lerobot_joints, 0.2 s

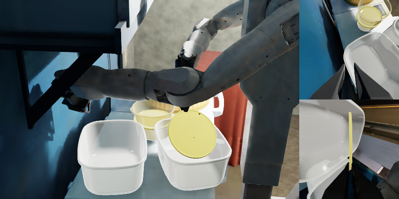R joints -53 -38 88 117 52 25 28, 345 149 244, -10 77 -63, -36 56 75, 6. L joints 60 32 -56 -49 5 -8 88, 733 219 243, -13 -56 -82, -96 26 -2, 24. Camera 266 1472 916, 15 -89 -43, -99 -16 0
{"right_j1.pos": -53.3, "right_j2.pos": -38.2, "right_j3.pos": 87.5, "right_j4.pos": 116.8, "right_j5.pos": 51.9, "right_j6.pos": 25.4, "right_j7.pos": 27.9, "right_grip.pos": 7, "left_j1.pos": 59.8, "left_j2.pos": 31.6, "left_j3.pos": -56.3, "left_j4.pos": -48.7, "left_j5.pos": 4.6, "left_j6.pos": -8.1, "left_j7.pos": 87.5, "left_grip.pos": 27}

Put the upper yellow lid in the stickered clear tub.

{"right_j1.pos": -53.9, "right_j2.pos": -32.9, "right_j3.pos": 89.3, "right_j4.pos": 114.9, "right_j5.pos": 52.6, "right_j6.pos": 25.0, "right_j7.pos": 32.0, "right_grip.pos": 0, "left_j1.pos": 59.8, "left_j2.pos": 31.6, "left_j3.pos": -56.3, "left_j4.pos": -48.7, "left_j5.pos": 4.6, "left_j6.pos": -8.1, "left_j7.pos": 87.5, "left_grip.pos": 28}
